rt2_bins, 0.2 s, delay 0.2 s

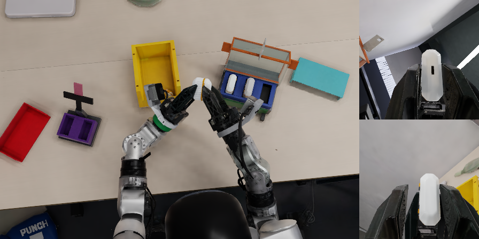R 343 -78 214, 93 31 20, 33 -47 -82, 33. L 356 -53 198, 41 -73 55, -33 45 83, 22. Camera 92 33 930, 26 -5 -96, -18 -98 0

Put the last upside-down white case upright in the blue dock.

0 128 128 128 128 128 128 151 129 129 128 128 128 128 255
